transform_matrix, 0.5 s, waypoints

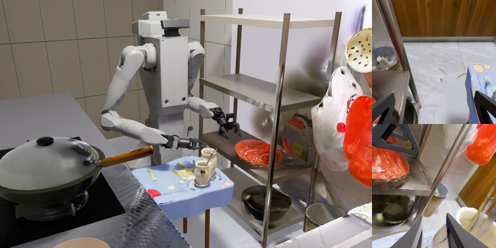R 426 46 165, 44 89 -11, 84 -36 41, 25. L 435 245 187, 92 -1 -40, -1 -100 -1, 89. Camera 1936 -859 938, -83 43 -34, 46 89 0
right matrix: -0.324 0.839 0.437 0.426 0.267 -0.362 0.893 0.046 0.908 0.406 -0.107 0.165; gripper: 0.025
left matrix: 0.398 -0.012 0.917 0.435 -0.012 -1.000 -0.008 0.245 0.917 -0.008 -0.398 0.187; gripper: 0.089

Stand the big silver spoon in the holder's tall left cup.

right matrix: -0.640 0.673 0.371 0.379 0.561 0.080 0.824 0.068 0.525 0.735 -0.429 0.110; gripper: 0.024
left matrix: 0.398 -0.012 0.917 0.434 -0.012 -1.000 -0.008 0.245 0.917 -0.008 -0.398 0.185
